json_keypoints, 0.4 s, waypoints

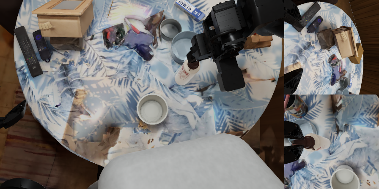R 411 -114 238, 7 2 -100, -31 95 -1, 12. L 270 438 240, 74 -33 -58, -41 -91 0, 92. Camera 169 40 896, 18 1 -98, 6 -100 0
{"right": {"points": [403.0, -116.0, 357.7, 416.4, -129.1, 238.2, 406.6, -99.0, 238.0]}, "left": {"points": [180.4, 478.4, 309.9, 246.9, 387.1, 240.7, 292.5, 489.8, 240.1]}}

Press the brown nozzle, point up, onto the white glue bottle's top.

{"right": {"points": [401.8, -116.2, 348.5, 412.9, -124.5, 228.9, 406.8, -105.5, 228.7]}}
